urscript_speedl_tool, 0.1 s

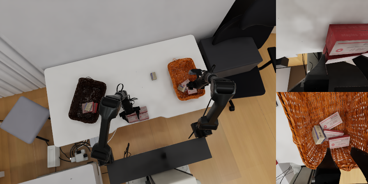R 376 1315 437, -12 99 4, 99 12 10, 49. L -34 1395 238, 29 79 -55, 94 -12 33, 69. Camera 1428, 0 96 29, 100 0 0

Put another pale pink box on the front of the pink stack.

speedl(in_tool([-0.008, 0.000, 0.023, 0.04, 0.03, 1.46]), a=5) # right
rq_move(130) # right
speedl(in_tool([0.004, -0.001, 0.001, -0.01, 0.02, -0.04]), a=5) # left
rq_move(183) # left
